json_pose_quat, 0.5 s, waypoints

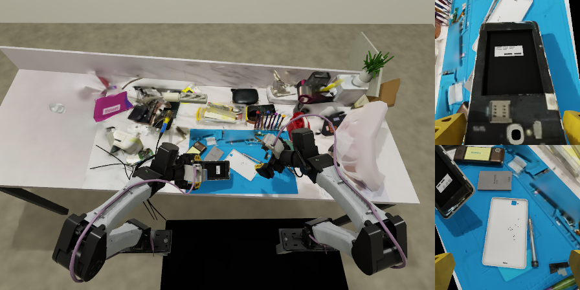R 273 -141 152, 39 64 -67, 85 -52 -1, 94. L 233 104 112, 31 -67 -67, -91 0 -42, 77. Camera -111 46 962, 47 -2 -88, -1 -100 1
{"right": {"position": [0.273, -0.141, 0.152], "rotation": [0.202, -0.797, -0.444, -0.356], "gripper": 0.094}, "left": {"position": [0.233, 0.104, 0.112], "rotation": [0.106, 0.588, -0.700, 0.390], "gripper": 0.077}}

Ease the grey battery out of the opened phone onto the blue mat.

{"right": {"position": [0.273, -0.142, 0.152], "rotation": [0.199, -0.802, -0.442, -0.349]}, "left": {"position": [0.228, 0.112, 0.083], "rotation": [0.278, 0.569, -0.662, 0.402], "gripper": 0.035}}
